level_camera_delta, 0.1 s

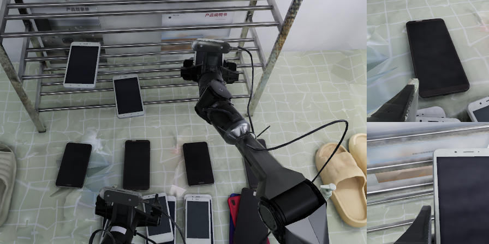R 107 673 612, 7 46 88, 100 -3 -7, 78. L -69 806 299, 16 50 85, 98 -1 -18, 100. Camera 903, 5 84 54, 100 -6 0

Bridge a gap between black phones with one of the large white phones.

R496479491503498501482 L481461531506507492501
